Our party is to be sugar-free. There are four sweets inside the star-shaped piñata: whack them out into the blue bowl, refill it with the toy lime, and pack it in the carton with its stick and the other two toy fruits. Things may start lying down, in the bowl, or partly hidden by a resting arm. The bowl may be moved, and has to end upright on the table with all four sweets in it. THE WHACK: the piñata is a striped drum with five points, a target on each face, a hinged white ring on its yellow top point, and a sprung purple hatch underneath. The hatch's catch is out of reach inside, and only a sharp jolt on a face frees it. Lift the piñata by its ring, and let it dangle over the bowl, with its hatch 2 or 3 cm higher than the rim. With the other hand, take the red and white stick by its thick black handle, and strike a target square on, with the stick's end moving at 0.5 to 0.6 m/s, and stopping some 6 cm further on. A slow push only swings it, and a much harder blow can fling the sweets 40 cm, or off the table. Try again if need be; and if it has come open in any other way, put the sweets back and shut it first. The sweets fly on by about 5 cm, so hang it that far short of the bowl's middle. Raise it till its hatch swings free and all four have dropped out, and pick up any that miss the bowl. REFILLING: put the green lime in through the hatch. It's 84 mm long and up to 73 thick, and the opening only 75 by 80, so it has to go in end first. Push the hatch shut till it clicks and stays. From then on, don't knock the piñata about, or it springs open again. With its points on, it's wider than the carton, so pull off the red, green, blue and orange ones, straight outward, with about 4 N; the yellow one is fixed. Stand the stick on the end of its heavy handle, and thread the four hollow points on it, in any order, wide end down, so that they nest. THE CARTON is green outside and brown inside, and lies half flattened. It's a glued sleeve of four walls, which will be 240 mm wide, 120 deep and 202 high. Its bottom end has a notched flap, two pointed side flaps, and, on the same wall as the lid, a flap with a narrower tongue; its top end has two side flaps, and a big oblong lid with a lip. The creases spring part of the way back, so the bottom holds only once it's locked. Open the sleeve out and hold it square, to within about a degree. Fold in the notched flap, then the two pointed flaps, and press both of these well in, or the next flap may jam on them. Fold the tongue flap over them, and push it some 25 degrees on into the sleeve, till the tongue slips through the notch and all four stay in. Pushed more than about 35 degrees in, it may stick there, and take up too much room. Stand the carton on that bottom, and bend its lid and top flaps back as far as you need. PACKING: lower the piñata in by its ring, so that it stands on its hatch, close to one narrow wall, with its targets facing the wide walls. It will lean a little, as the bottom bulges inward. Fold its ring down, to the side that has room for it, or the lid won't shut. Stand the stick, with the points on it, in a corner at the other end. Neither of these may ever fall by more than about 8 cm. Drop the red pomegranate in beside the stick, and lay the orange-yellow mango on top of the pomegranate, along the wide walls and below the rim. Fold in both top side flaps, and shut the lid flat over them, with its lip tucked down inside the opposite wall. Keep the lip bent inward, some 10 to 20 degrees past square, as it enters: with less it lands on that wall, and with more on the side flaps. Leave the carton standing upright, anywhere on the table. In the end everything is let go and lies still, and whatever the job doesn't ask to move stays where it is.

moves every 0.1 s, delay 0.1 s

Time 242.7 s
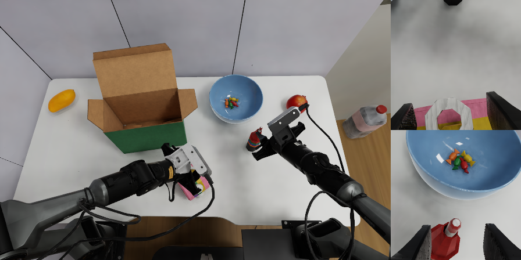C566 R545672324470562572585483550041 L493675298553577535556498417056

R499492499497513516500 L499502500
R499494499497511515500 L499502500
R499495499497509512500 L499502499
R499496499499505508500
R498496500500502505500
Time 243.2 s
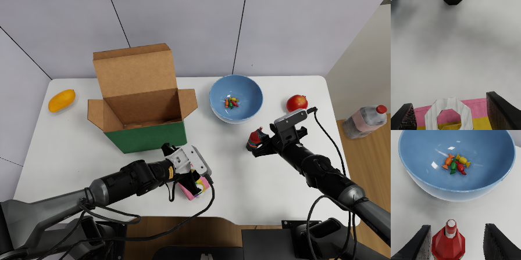C566 R546671324472561574592497538041 L493675298553577534556498417056

R498495500501501503500
R498495500
R498495500
R498496500
R498496500
